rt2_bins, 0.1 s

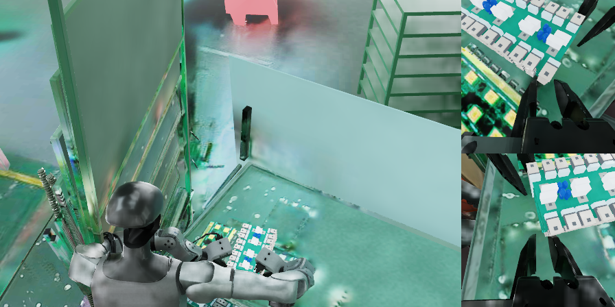R 212 -263 11, 26 62 -74, 92 -39 0, 17. L 228 -159 11, 28 -62 -73, -92 -40 -1, 26. Camera -781 -341 1337, 75 13 -65, 17 -99 0

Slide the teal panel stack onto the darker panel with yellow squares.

0 129 128 131 128 128 127 201 129 129 130 129 127 128 180
